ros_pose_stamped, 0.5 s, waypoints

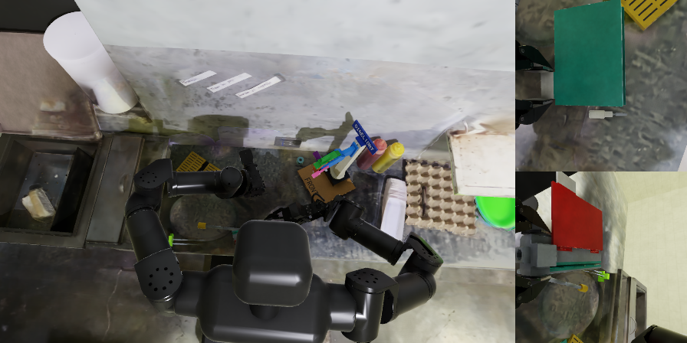R 229 -10 148, -34 84 -42, 94 34 -7, 48. L 379 60 82, 1 0 -100, 33 -95 1, 34. Camera 37 29 1284, 34 2 -94, 8 -100 1
right_pose: {position: {x: 0.2289, y: -0.0102, z: 0.1483}, orientation: {x: -0.497, y: -0.680, z: -0.284, w: 0.457}}
right_gripper: {position: 0.0479}
left_pose: {position: {x: 0.3787, y: 0.0596, z: 0.0821}, orientation: {x: 0.986, y: 0.166, z: 0.005, w: 0.003}}
left_gripper: {position: 0.0335}

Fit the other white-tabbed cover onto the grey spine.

right_pose: {position: {x: 0.2290, y: -0.0104, z: 0.1483}, orientation: {x: -0.497, y: -0.680, z: -0.284, w: 0.457}}
right_gripper: {position: 0.0034}
left_pose: {position: {x: 0.3743, y: 0.1132, z: 0.1079}, orientation: {x: 0.994, y: -0.106, z: 0.010, w: -0.004}}
left_gripper: {position: 0.0000}
